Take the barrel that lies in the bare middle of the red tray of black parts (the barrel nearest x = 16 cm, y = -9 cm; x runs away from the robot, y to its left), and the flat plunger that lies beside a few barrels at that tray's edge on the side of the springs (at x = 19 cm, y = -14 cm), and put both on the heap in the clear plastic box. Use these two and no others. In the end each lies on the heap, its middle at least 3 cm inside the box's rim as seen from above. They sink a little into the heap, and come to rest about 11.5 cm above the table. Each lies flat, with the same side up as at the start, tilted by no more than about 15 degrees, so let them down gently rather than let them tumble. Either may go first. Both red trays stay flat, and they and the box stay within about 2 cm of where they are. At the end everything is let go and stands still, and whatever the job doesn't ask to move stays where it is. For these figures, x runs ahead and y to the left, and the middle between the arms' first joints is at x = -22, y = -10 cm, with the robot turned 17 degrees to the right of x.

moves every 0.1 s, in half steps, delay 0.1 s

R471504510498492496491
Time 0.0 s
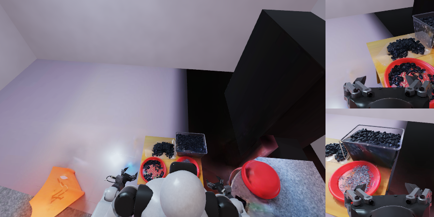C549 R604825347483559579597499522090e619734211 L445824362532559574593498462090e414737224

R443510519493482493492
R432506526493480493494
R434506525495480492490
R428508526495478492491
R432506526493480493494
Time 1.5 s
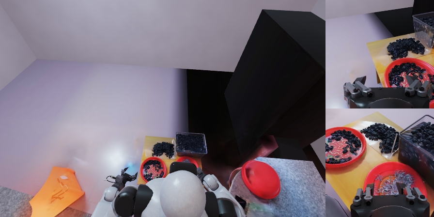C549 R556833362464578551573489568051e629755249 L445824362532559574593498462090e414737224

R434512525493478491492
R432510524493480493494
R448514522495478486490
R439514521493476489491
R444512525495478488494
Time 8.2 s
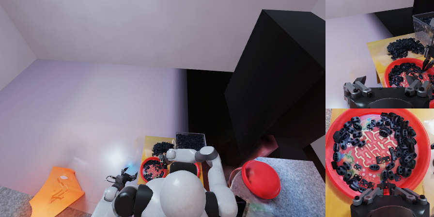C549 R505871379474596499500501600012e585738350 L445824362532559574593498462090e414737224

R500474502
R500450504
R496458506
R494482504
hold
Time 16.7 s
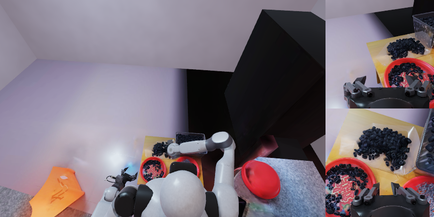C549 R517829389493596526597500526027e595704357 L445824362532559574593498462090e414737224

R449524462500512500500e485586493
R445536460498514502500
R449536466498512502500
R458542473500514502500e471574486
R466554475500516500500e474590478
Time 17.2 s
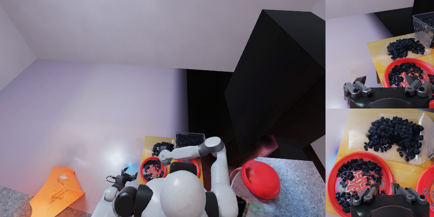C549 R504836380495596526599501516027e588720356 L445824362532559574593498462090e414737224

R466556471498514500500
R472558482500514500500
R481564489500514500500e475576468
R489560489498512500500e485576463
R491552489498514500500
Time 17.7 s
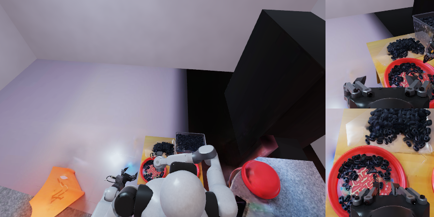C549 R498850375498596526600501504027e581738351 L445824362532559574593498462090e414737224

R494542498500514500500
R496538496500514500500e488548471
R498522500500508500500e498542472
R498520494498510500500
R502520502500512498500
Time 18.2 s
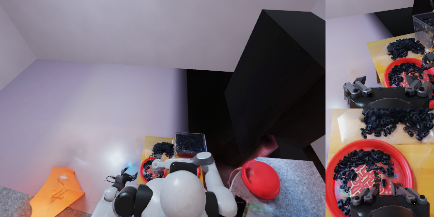C549 R496859374500597526600501494027e578749344 L445824362532559574593498462090e414737224

R500520498500510498500
R498516498500508500500e496530476
R500510500e502530476
R502514496
R502514502
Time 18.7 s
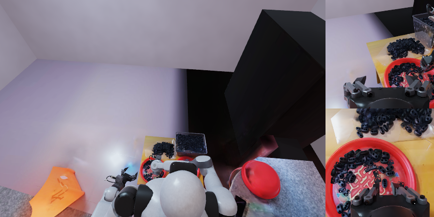C549 R496862373502597526599501488027e577754340 L445824362532559574593498462090e414737224

R500516500
R498512498
R500508498e501516486
Re501514486
R502504498
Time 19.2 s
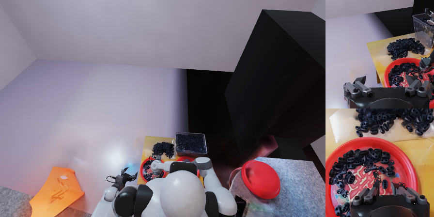C549 R495864373502597526599501488027e576756339 L445824362532559574593498462090e414737224

R504502502
R504502502
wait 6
R498512498500502500500
R496524496
R494524495
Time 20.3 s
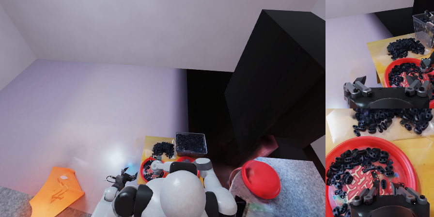C549 R496866373503597526599500487027e576758337 L445824362532559574593498462090e414737224

R496518496e494520480
R496510498500502500472e497516484
R496504494498502500472
R496498500500500502483
R496498500500500502488
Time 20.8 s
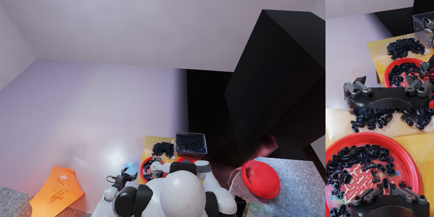C549 R496870373504597526599500486012e574761335 L445824362532559574593498462090e414737224

R496498500500500500488
R496498502500500500488
R496472500
R498448502
R496460504
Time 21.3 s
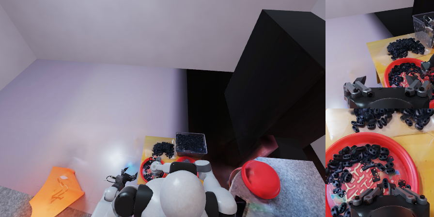C549 R496867372504597525599500486012e575760335 L445824362532559574593498462090e414737224

R496486502e508504495
Re505508492
R502502496
hold
hold
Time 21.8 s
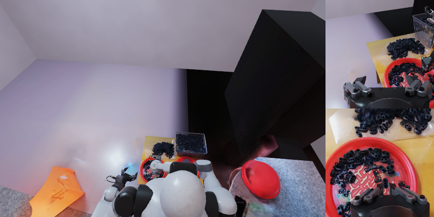C549 R495863373503597526599501486012e577759336 L445824362532559574593498462090e414737224

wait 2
R504460504
R509420507
R508396519
R510398521
R523404530e542466519
R531408538
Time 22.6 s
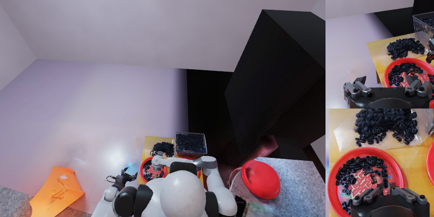C549 R500844375504597525599500486012e584753340 L445824362532559574593498462090e414737224

R544424547
R551432554
R557452556e552446520
R553466554e546446518
R548478546
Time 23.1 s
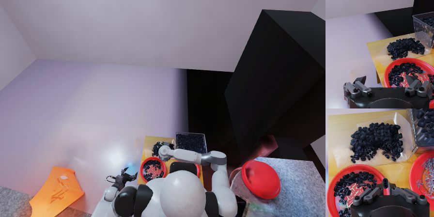C549 R512828386503597525599500486012e596743343 L445824362532559574593498462090e414737224

R548486544
R550490548
R550490548e531464506
R550494548e528464504
R554496552
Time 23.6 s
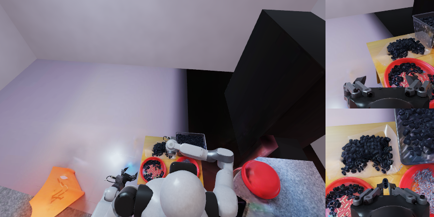C549 R524826397503597525599501486012e604736344 L445824362532559574593498462090e414737224

R552500546
R550498546
R552496550
R552496550
R552496548
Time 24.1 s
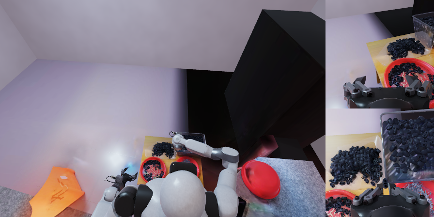C549 R537826408503597525599500487012e610731343 L445824362532559574593498462090e414737224

R554498550
R552496550
R548510548
R546524546
R543524537
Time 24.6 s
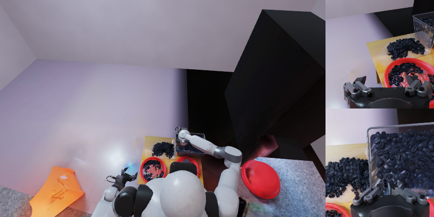C549 R549828419503597525599501487012e613729343 L445824362532559574593498462090e414737224

R528532520
R515536511
R508538505
R504520506
R502518502e495492506
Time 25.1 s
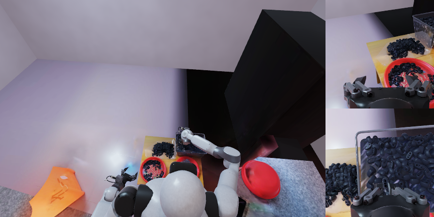C549 R555835423503597526599500486012e612731343 L445824362532559574593498462090e414737224

R498518502e495490508
R500516504
R500512506
R498508504
R498510502
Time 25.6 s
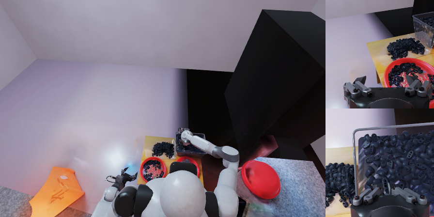C549 R555839424503597525599500486012e610730344 L445824362532559574593498462090e414737224

R498512502e495492506
R498514500e495490508
R500508504
R498502506
R498498506
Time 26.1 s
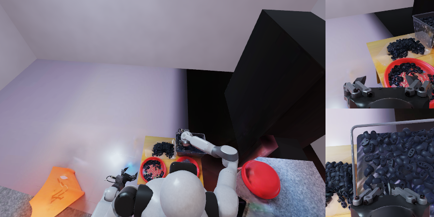C549 R555842423503597525599500486012e609730345 L445824362532559574593498462090e414737224

R496498504
R496498504
R496498504
R498498502
hold
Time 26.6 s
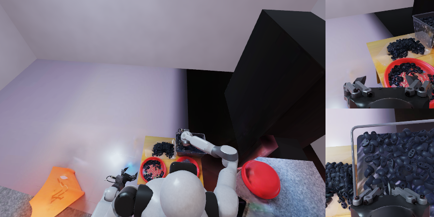C549 R555842424503597525599500486012e609730345 L445824362532559574593498462090e414737224

hold
hold
R500498500500500500516
R500500500500500500516
R500500500500500500513
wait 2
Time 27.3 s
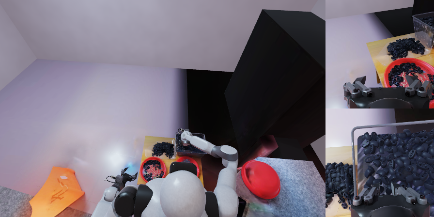C549 R555841424503597525599500486026e609729345 L445824362532559574593498462090e414737224

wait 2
R500476500
R500452500
R502420498
R501402492
R501400486
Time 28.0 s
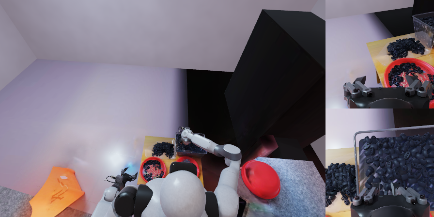C549 R556831423504597525599500485026e613725344 L445824362532559574593498462090e414737224

R501406482
R501446486
R498480498
hold
hold
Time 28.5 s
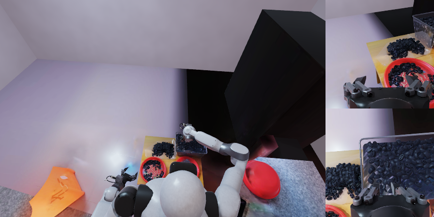C549 R556816420503597526599501486026e619718343 L445824362532559574593498462090e414737224

hold
hold
hold
hold
hold
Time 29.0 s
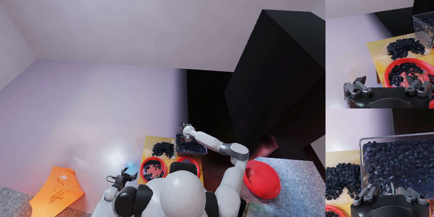C549 R556816420503597526599500486026e619718343 L445824362532559574593498462090e414737224

hold
hold
hold
hold
hold
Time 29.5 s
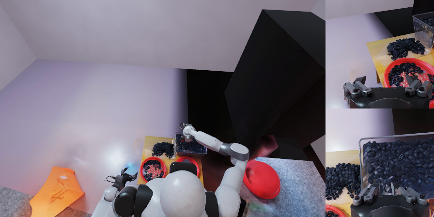C549 R556816420503597526599500486026e619718343 L445824362532559574593498462090e414737224

hold
hold
hold
hold
hold
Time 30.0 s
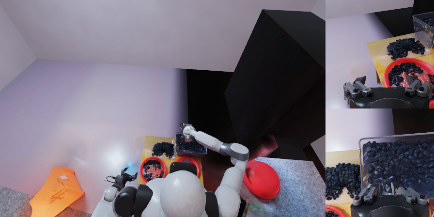C549 R556816420503597526599500486026e619718343 L445824362532559574593498462090e414737224

done
